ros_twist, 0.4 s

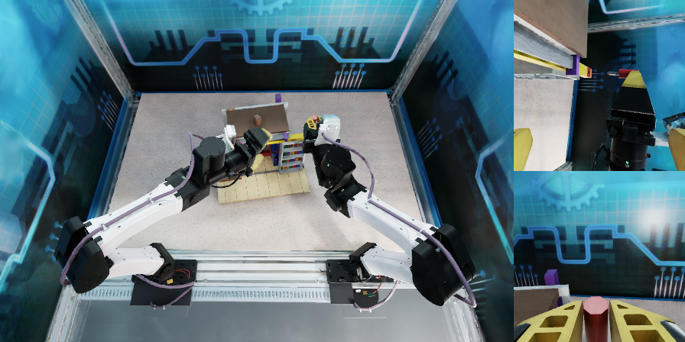R 360 -155 307, 99 12 7, 13 -99 -3, 14. L 280 -10 291, 59 -77 -24, 7 -25 97, 91. Camera -152 -7 942, 48 2 -88, 0 -100 -2

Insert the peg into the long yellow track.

right_twist: {linear: {x: 0.001, y: 0.000, z: 0.001}, angular: {x: 0.01, y: 0.00, z: 0.00}}
right_gripper: {position: 0.000}
left_twist: {linear: {x: 0.000, y: 0.000, z: 0.000}, angular: {x: 0.00, y: 0.00, z: 0.00}}
left_gripper: {position: 0.092}
